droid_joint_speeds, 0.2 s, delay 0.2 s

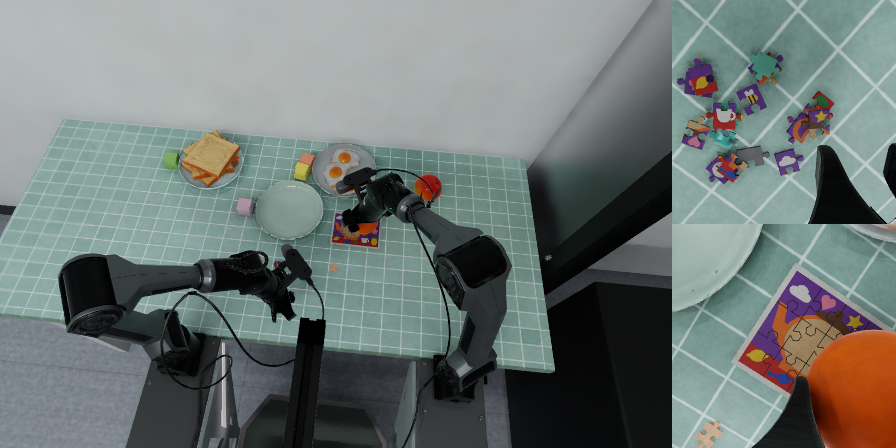R joints 33 109 -74 -1 46 0, 345 -79 70, 20 14 -97, 54 -84 0, 71. L joints -60 79 -35 2 38 -12, 128 95 60, 13 -15 -98, -75 -66 0, 31. Camera -153 -37 979, 46 3 -89, 9 -100 2

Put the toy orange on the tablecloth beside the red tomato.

[-0.15, -0.03, -0.21, -0.22, 0.27, 0.79, 0.34, 0.00, 0.00, 0.00, 0.00, 0.00, 0.00, 0.70]
